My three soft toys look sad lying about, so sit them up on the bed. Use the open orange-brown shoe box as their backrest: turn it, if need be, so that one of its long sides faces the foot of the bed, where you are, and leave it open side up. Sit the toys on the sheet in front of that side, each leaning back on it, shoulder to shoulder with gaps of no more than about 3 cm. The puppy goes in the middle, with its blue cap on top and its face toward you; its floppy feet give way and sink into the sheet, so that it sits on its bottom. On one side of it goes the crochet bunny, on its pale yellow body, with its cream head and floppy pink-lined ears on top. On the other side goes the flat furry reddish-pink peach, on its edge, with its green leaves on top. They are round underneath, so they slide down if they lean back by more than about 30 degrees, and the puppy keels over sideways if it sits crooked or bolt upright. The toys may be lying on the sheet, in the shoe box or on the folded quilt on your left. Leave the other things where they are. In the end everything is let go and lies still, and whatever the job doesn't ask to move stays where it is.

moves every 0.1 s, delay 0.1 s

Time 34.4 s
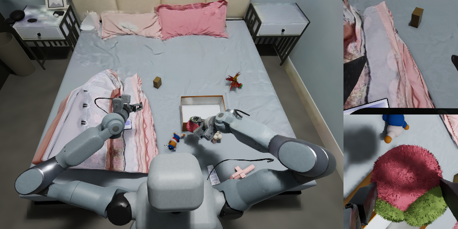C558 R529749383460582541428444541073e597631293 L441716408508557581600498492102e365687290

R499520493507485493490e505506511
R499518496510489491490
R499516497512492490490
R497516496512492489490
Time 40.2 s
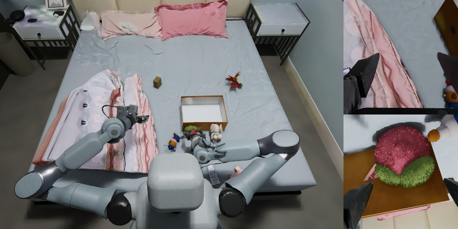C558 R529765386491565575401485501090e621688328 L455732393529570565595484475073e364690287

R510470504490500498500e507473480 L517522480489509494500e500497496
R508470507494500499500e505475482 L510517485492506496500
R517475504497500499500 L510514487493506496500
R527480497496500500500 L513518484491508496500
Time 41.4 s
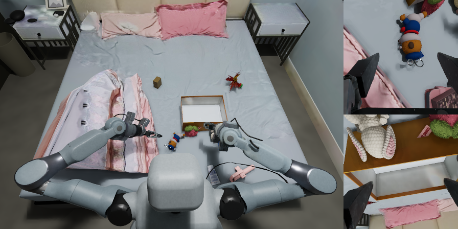C558 R559745386492575565401487502090e639695289 L476754371561577520576451457073e369677293

R534492501505501502500 L520528488495504498500
R533491501506501501500 L523528489495504498500e518483530
R521494501504501501500 L514517492497503499500e517479520
R521494501504500501500 L500509498
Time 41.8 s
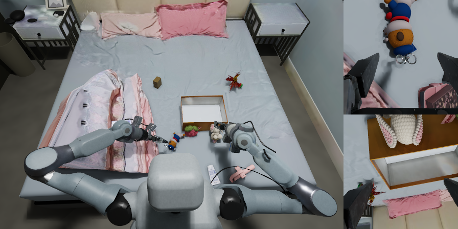C558 R572742387491570570401486502090e640709273 L485764366565575511571445456073e373673302

R529492503506500501500 L498501502
R534491503506501502500 Le508486502
R521494502503501501500 Le510482502
R517495502503501501500 L498500501
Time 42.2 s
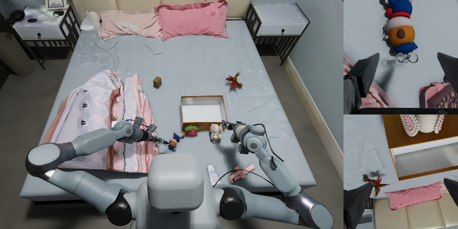C558 R582740388490566575401484501090e639718263 L485766366565576510571445456073e376669303

R517495501503500501500
R518496501503501501500 Le510484502
R514495502503501500500e497500486 Le513480503
R511497501e498494487
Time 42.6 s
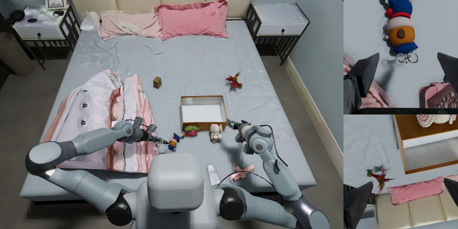C558 R588738389490562578401483500090e637723258 L485766366565576510571445456073e378665304

R510498500501500500500
R510498500502500501500 Le512484502
R509499500 Le514480503
R509499500
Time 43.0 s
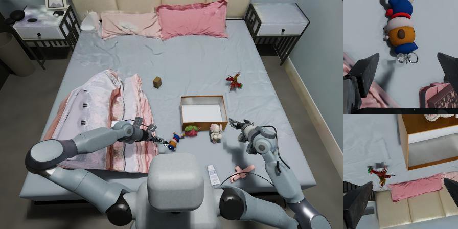C558 R592737389489560579402482499090e637721254 L485766366565576510571445456073e380661304

R508499500501500500500
R506499500
R503501499 Le509489502
Le508490502
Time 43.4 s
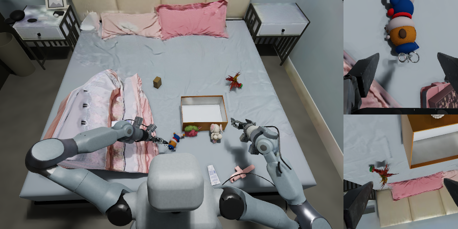C558 R594737389489559580402482499090e636720252 L484766366565576510571445456073e382659305

hold
hold
hold
hold
